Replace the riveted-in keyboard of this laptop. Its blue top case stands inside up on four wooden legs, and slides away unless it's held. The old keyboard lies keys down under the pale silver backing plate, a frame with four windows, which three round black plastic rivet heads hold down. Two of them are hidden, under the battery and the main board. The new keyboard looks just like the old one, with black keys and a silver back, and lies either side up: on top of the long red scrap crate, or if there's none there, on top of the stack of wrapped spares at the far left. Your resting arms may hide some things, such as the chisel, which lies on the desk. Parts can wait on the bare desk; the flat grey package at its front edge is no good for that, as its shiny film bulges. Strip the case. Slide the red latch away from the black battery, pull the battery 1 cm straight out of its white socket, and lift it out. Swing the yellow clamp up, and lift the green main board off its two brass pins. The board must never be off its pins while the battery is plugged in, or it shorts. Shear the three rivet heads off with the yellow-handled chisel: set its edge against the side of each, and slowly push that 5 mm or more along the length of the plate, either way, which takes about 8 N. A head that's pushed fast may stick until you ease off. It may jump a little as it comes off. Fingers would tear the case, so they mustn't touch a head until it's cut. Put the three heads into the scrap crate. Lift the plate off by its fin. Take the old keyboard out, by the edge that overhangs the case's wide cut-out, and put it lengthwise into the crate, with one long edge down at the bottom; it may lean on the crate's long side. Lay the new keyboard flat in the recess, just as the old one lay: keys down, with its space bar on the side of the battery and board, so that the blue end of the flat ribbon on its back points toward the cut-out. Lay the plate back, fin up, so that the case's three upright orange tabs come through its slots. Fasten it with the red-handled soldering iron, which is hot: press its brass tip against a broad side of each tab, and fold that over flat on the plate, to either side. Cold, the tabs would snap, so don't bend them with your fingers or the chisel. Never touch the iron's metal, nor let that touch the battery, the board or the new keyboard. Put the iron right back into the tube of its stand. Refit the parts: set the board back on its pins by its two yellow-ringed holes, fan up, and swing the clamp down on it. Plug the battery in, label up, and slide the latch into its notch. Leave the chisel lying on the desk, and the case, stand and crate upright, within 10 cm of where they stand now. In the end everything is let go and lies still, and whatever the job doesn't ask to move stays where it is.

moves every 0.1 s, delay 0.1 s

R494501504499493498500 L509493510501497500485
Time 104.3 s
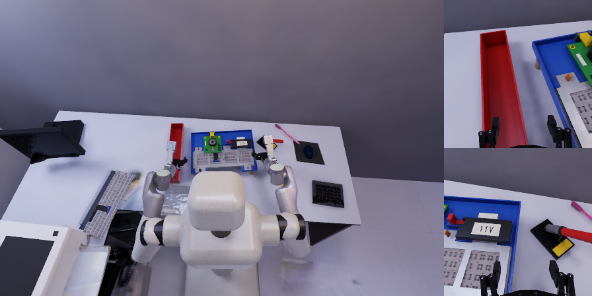C559 R549785414486557581599500517071e581776293 L436795410509561578599502487070e414782289

R488502508498487495500 L517485521502494499485
R485502513497480491500 L534487536504491497475
R480501515496475489500e552465546 L541494547505488497483
R482499516495474487500e550456554 L542506539504491497475e538503533
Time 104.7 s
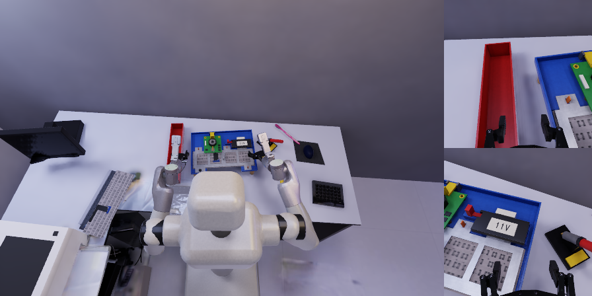C559 R540788417470563571590494544071e591769303 L445792422498558581600502501044e425785298

R483497517496475485500 L532511528503494498482e517499523
R483495517496476484500 L513510513501497500489
R481494517496477484500 L507503505
R482492517496478484500
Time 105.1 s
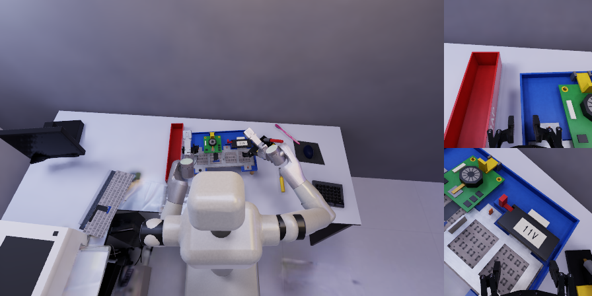C559 R531789420461576552566484574071e602752325 L452795429494556583600500507027e432785305

R481492517496479484500e495451556 Le490498504
R481492516496480483500 Le487498504
R480492516496480481500
R476494514495480480500
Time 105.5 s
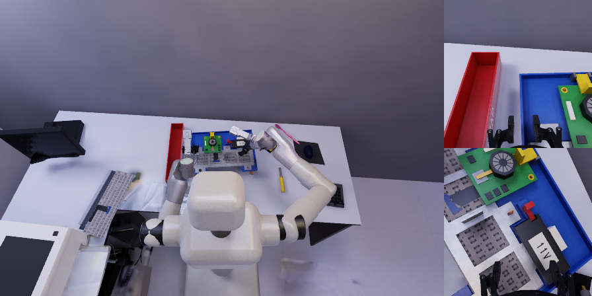C559 R523791423468589532536480591071e598735345 L452795429494556583600500507027e430785306

R475495513495480480500
R476498512495481479500 Le491498503
R477500512495482478500 Le489498504
R481500510496486482500
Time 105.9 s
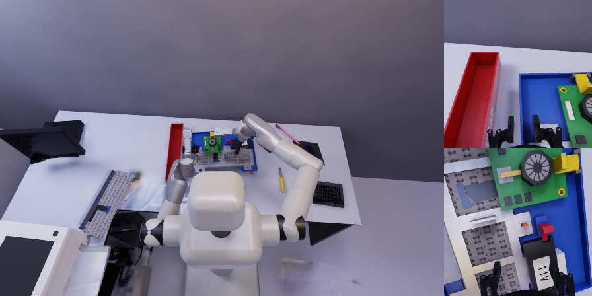C559 R515792426489598517505484599071e582721361 L453795429494556583600500507027e428785307

R485500508497489486500
R492500505499495493500e476483508
R496499502e491489503
R502497503
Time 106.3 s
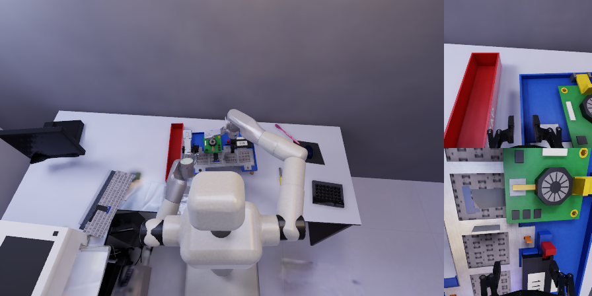C559 R511793428499599514494486599071e569715366 L453795429494556583600500507027e427784307

R501499501
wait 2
R501503501 L500508499500500500491
R502507501 L499516499500501500491
R502510500 L499520498499501500494
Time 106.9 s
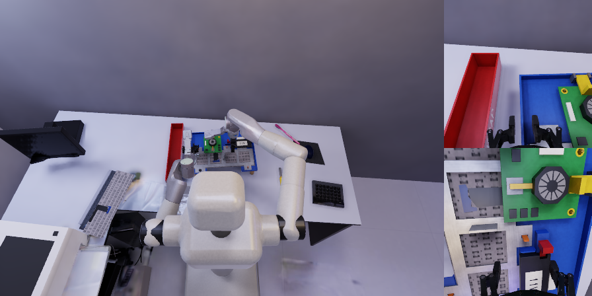C559 R511793428499599514494485599071e569714366 L453797430495555583600499506020e426784307

R502511499 L498517499
R500509500e497496501 L500509499499500500481
R498507500e495494501 L500505499500500501481
R497503501 L500501499500500500490
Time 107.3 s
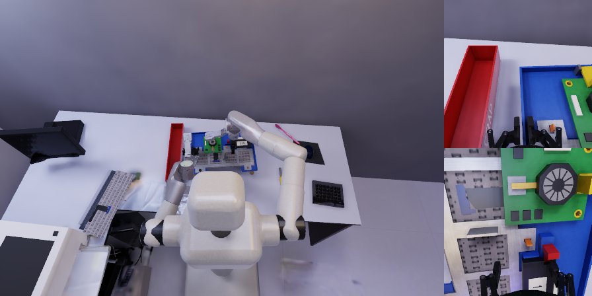C559 R511797428499599514495486599071e568715366 L452801429495556583600500506004e425784305

R496503500
R494503499
R493503499
R492502499
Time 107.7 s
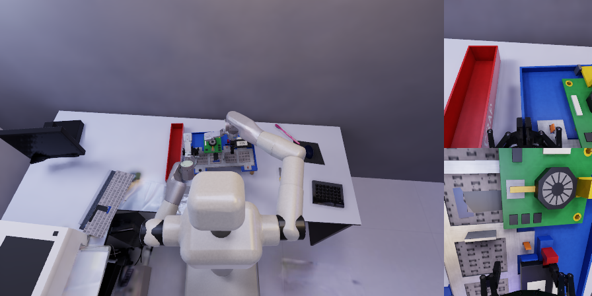C559 R509797428499599515494485599071e566714367 L452801429495556583600500506004e425784305

R493501498e493494502 Le495499502
R492501498e493494502 Le495499502
R494498501
R495499501
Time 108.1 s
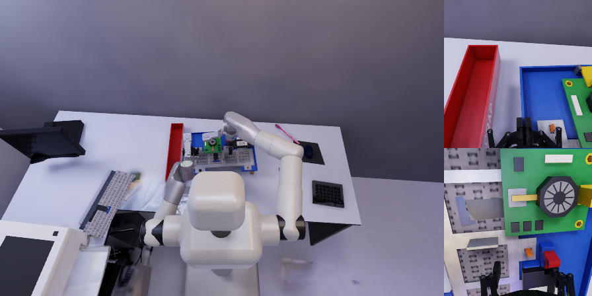C559 R507798428499599514494486599071e564713367 L452801429495556583600499506004e424784306

R497500500
R505497501
R513495502
R531493508498500500500
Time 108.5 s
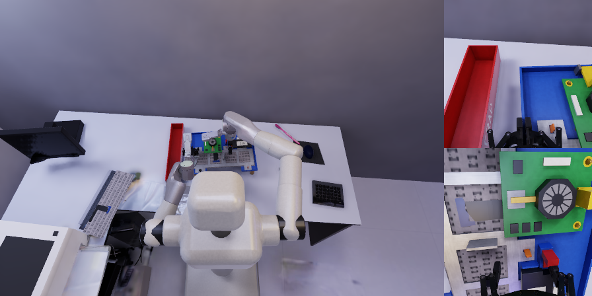C559 R509797428499599514494486599071e566712367 L452801429495556583600499506004e424784306

R544493514497500500500
R552493519497501499500
R552493518497501499500
R542496512499501500495e513490496
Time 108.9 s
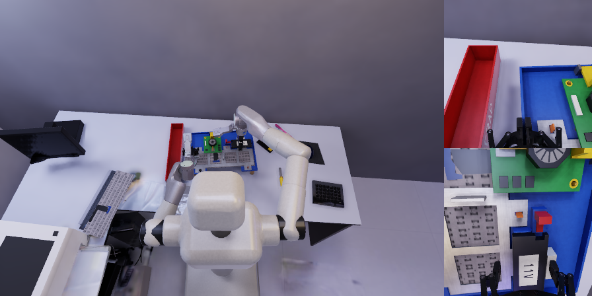C559 R526795433499600509493491599071e572710366 L452801429495556583600499506004e424784306

R533499506500501500495e513490496
R518500502
R506499501
hold
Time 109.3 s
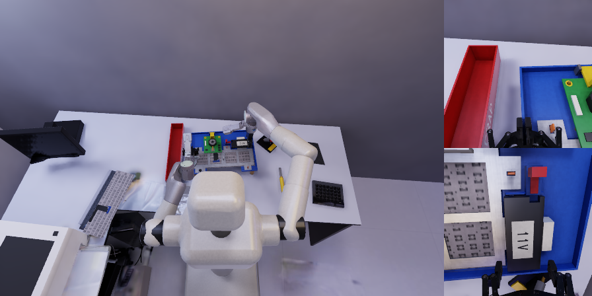C559 R535795435500600509494491599066e575708365 L452801429495556583600499506004e424784306

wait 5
R500505500
R500510500
R500514499
R499515498
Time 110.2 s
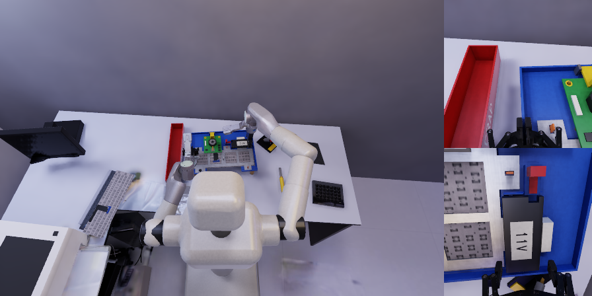C559 R535797435499600509494491599066e575708365 L452801429495556583600500506004e424784306

R499510499500500500460
R499506499500500500460
R499502499500500500460e496496501
R499502499499500500460e496496501
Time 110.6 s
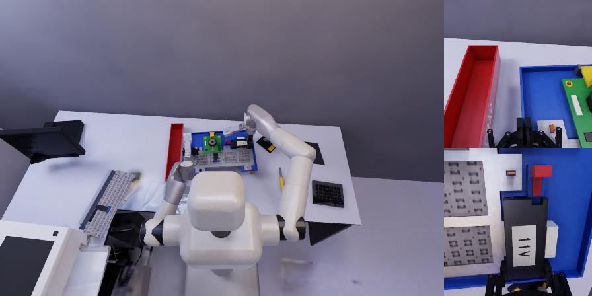C559 R535799435499600509494491599052e575709365 L452801429495556583600500506004e424784306

R499502498500499499460
R499502496500500499460
R500502491
R500502487
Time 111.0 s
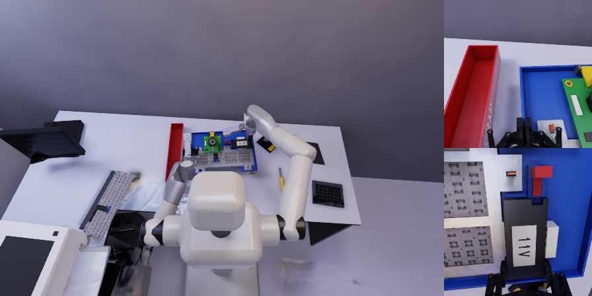C559 R535799434500600510494490599052e575708365 L452801429495556583600500506004e424784306

R500500489
R500498492
R500489495
R499481497
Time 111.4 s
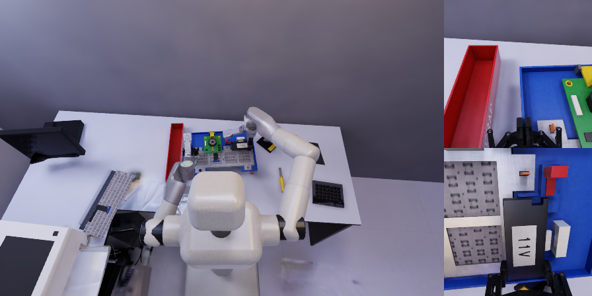C559 R535798430500600508494492599052e577706364 L452801429495556583600500506004e424784306

R499485500e501486499
R500493501e499491500
R501498501
hold
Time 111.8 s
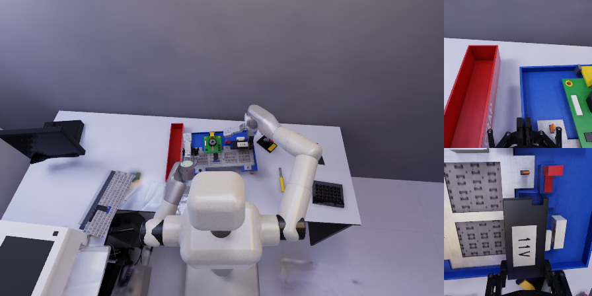C559 R535794430500600509494491599052e578703363 L452801429495556583600500506004e424784306

hold
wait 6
R509495488498500501490 L501499500500500500519
R517491476496500502490 L501498500500500500519
R525484461496501501490 L500496500500500500518
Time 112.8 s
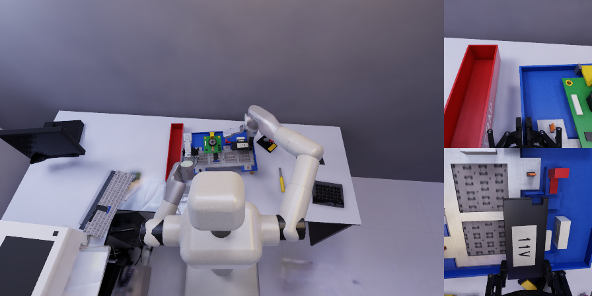C559 R537793426498600506493494600052e583701360 L452802429495556582600500506018e424784306

R526480449 L500494501501500500506
R525482442 L500482502
R525485442 L500472502
R524496441 L504472504502506501500
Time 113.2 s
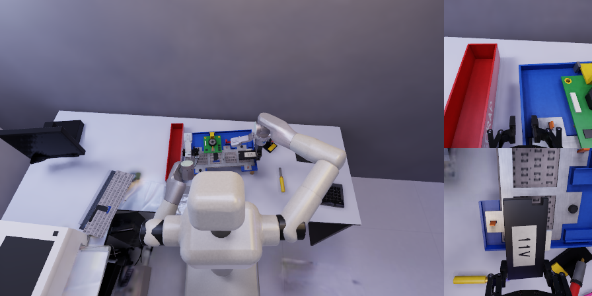C559 R546787404499600504494496600052e599696349 L452798429495557582600501506023e422783307

R523504441 L508481504501513502500
R521522446501500500490 L510485504500521505509e452480517
R518536452 L514484505500527506509e442470524
R514552463500501500490 L511483507500528508514
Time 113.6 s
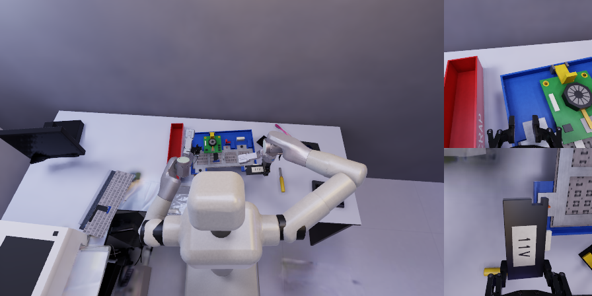C559 R554793384499600507493493599052e612699337 L459793429517558579597504476030e411777313

R510562473500501500490 L512486507499527507509
R507554484 L513488507498526507513
R504543488499500499490 L513488507498525507509
R502528495 L514489507497525507514
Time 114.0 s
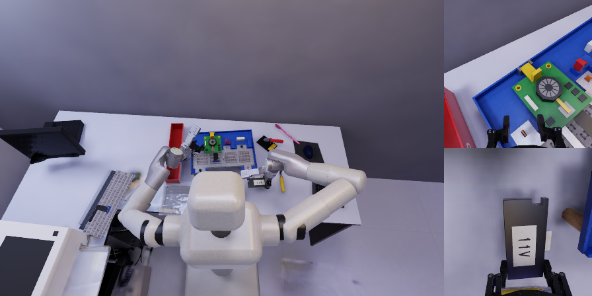C559 R557813379499600510494490599052e614707335 L467791430541565564580509440045e396761325

R501521494 L515491508496524507510e489455538
R501513497 L516492509496524507514
R500509498 L517492509496525508509
R500506498499500501514 L519493508494526509506
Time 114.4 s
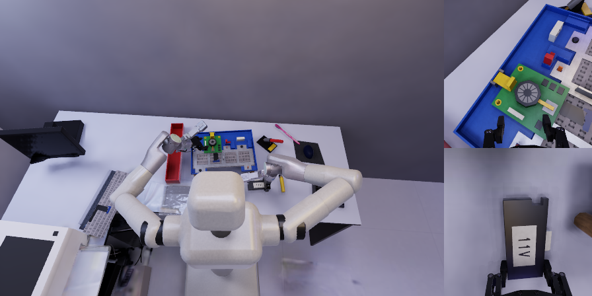C559 R557818378500600509494491599052e613709336 L473791431554574540552508415060e395746340

R500504499499500501513 L522494508494526509500
R501502499499500500511 L523494509494525509500
L523497508494524510500
L519496507496519508500
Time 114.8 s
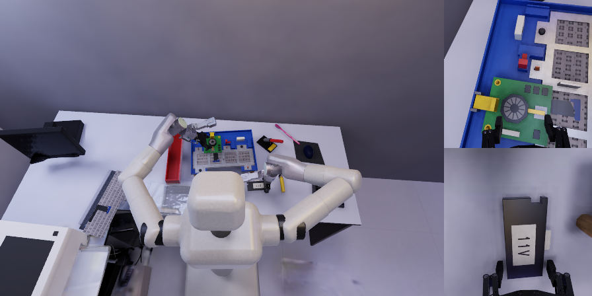C559 R557819378499600509494491599063e613710336 L481791432554584511518502402061e406733354

L514497506497513506500
L507498504499506503500
L505497502
L502497501
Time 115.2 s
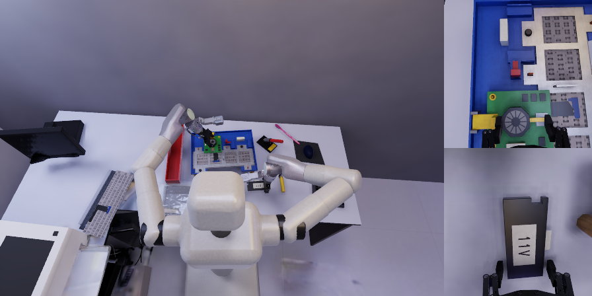C559 R557819378499600508494492599063e613710337 L484791433550587503507499400061e417728361

L502497500
L502498500
L503498500
L502498500
L503498500
L503498500
L503498500
L503497500
L503497499
L503498499
L502498500
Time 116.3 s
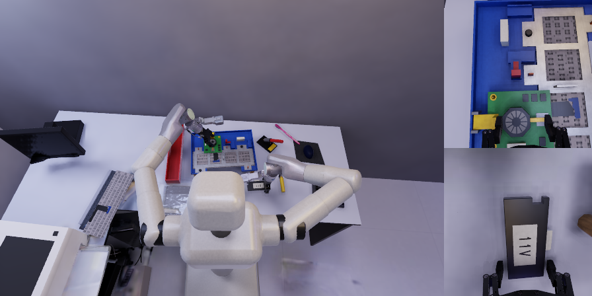C559 R557819378499600508494492599063e613710337 L485791433550587503506500400061e417728361

hold
hold
L501498500
L501498500
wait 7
R500491500 L500507500
R500482500 L500513499
R504480507505506503500 L500515498
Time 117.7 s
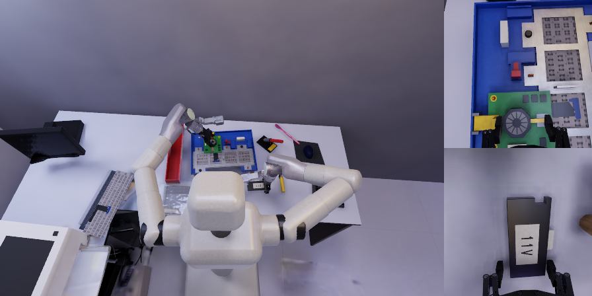C559 R557817377499600507493493600063e614709334 L485792434550586503506500400061e417729361

R508483512509511505500 L501512498
R511483516511517508500 L500506502
R511482519513520509500 L500503506e507492504
R511483523513523509492 L500499506501499501500e503489503
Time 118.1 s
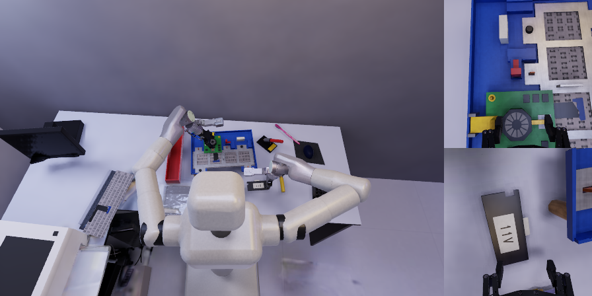C559 R560809384493597524515477596063e619709326 L485795434551586503506499400061e418729361

R508485524512523509492 L498495507504499502500
R505488526510522509489 L498492509505500501500
R503491524509522509494 L498491511506500500500
R504493524509522509492 L497492514507499501500
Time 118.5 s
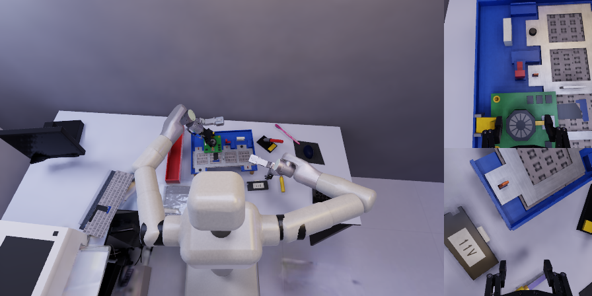C559 R561804395491590542549467581052e621712320 L485792437550586508506505400061e418727361

R503496521509522509495 L497494516507499501500
R505498516508523510492 L497497518507500501500
R504501511508522512494 L497500519507499501500
R508503503509521513500 L497504517506499501500
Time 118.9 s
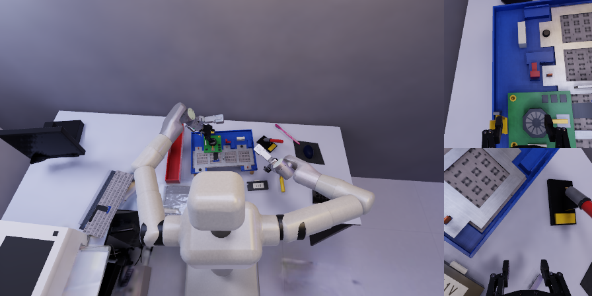C559 R562802403493582556576468556043e622715318 L484790444549585517506516401061e418725362

R513506494508521513500 L498507515505500501500e506498502
R518509482508520514500 L499500505e499494501
R520510475509520514500 L499492496
R524513466508518513500 L500492482492500500500
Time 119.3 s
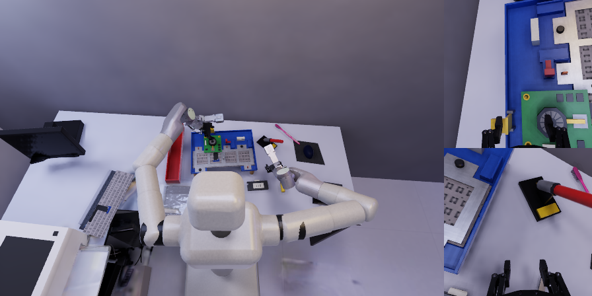C559 R568803400495571570594480527042e624715311 L484789446549585520506520402062e419724362

R524513463507515512500 L501497471484500499500
R527514460507514511500 L500507476485499499500
R527513459507513510500 L499513485490499499500
R522512464504509508500 L499514492495500500500
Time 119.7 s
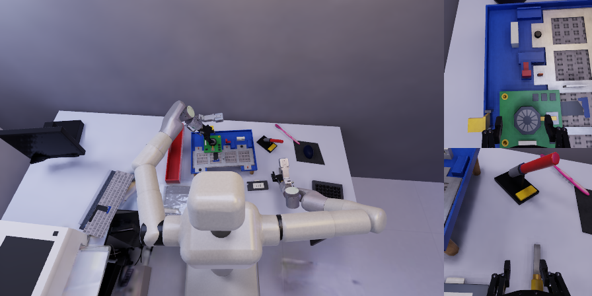C559 R576806387498560580600495506042e625713302 L484790437550586505507502400062e419723362

R517510472502506505500 L500513496
R510505486501504502500 L501507498
R505503493 L500504499e500497500
R502500499 L500502499
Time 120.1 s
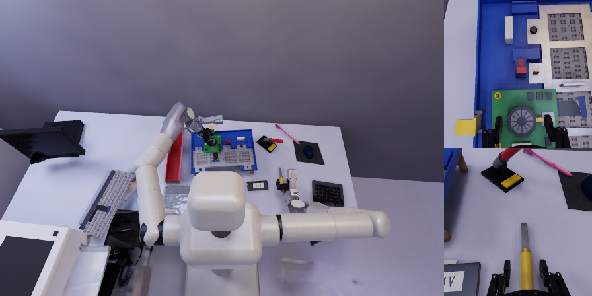C559 R580809380499559581600500501042e625711298 L484793436550586503506500400062e420725362

hold
hold
hold
hold
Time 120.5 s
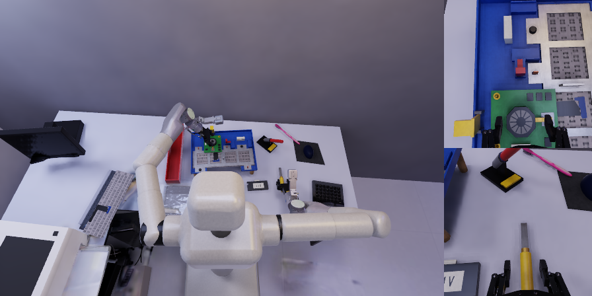C559 R581809380499559581600500501042e625711299 L484793436550587503506500400062e420724362

hold
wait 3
R501508503 L500505502500500500493
R501516506 L500510503500500500493
R501521506500499500492 L501513501499501500495
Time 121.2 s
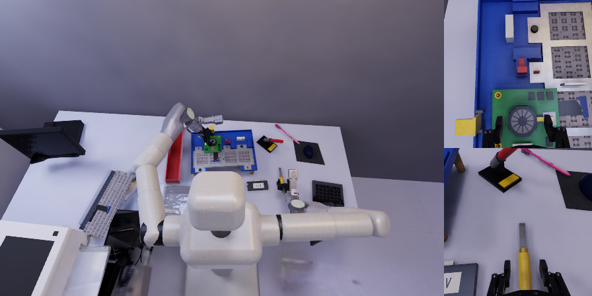C559 R582811381500559581600500500042e625713300 L484794437550587504507500400057e421724363

R500522506500499500492 L501513500
R499519506500499500494 L501510499
R497515506 L501507499
R498509503499499500465 L501503499500500500460
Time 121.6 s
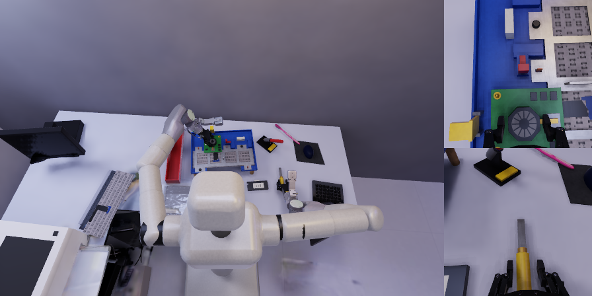C559 R582818384500558581600500500035e625717305 L484798437550587503506499400056e423726363

R498504501499500500466 L501502499500500500460e499495501
R499501501500500500477 L501501499500500500460e499495501
R499501501500500500481 L499502500501501501460
R499499500500499500481 L500499500500501500460
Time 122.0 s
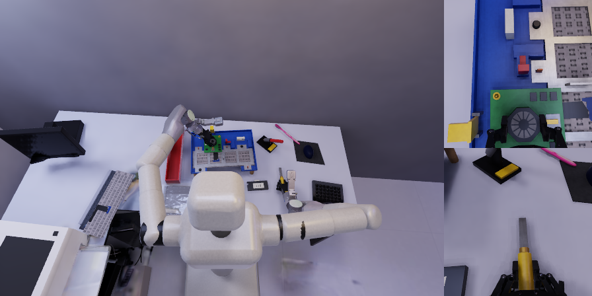C559 R582819384500559581600500500020e624718306 L484798437550586503506500400046e423725363

R499496500500499500481 L500497500
R499487500 L500493500
R499478502 L501489500
R499483504 L501491497
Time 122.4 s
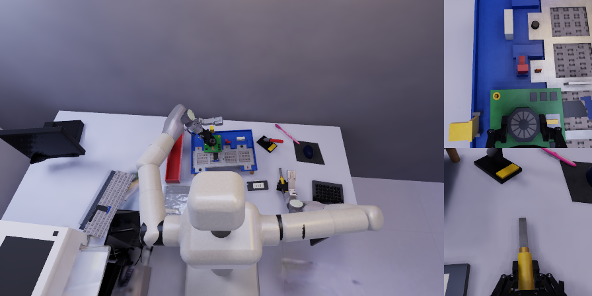C559 R581815383499559580600500501020e625716304 L484796437550587502506499400046e422724363

R500492503 L501493495
R500498502 L501494488
R500498502 L502493483
R499499502 L501495487e484491496
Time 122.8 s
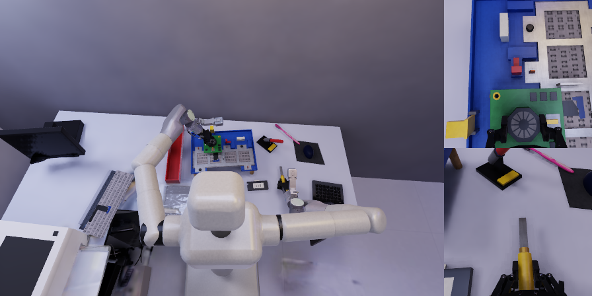C559 R582814383499559581600500501020e625714303 L484794432550587502506499400046e418722362

R499499502 L501497495e494492499
R499499502
R499499502
R499499502
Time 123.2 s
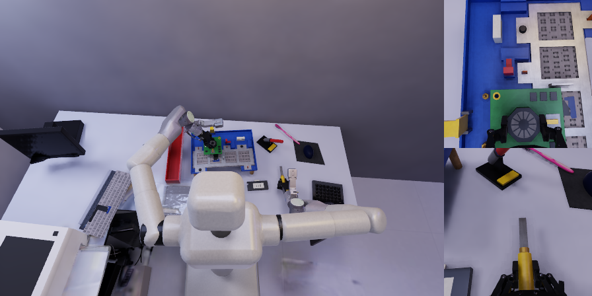C559 R582813384499559581600500501020e625714302 L484794431550587502506499400046e414720361

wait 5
L489492496500500503490
L478484492499500506490
L461476490499499507490
L451475489499498506490
